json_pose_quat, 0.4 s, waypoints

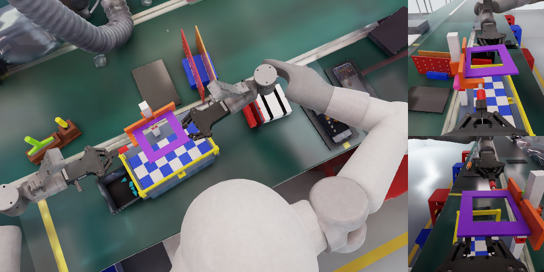R 339 -16 234, -11 98 -18, 99 12 0, 21. L 365 172 241, 11 -96 -26, -99 -12 0, 0. Camera 90 43 1037, 26 -12 -96, -42 -91 0
{"right": {"position": [0.339, -0.016, 0.234], "rotation": [0.477, -0.511, -0.574, -0.426], "gripper": 0.021}, "left": {"position": [0.365, 0.172, 0.241], "rotation": [0.405, 0.594, -0.526, 0.453], "gripper": 0.000}}

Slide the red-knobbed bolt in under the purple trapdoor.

{"right": {"rotation": [0.476, -0.512, -0.575, -0.426], "gripper": 0.022}, "left": {"position": [0.365, 0.164, 0.240], "rotation": [0.407, 0.594, -0.528, 0.452]}}
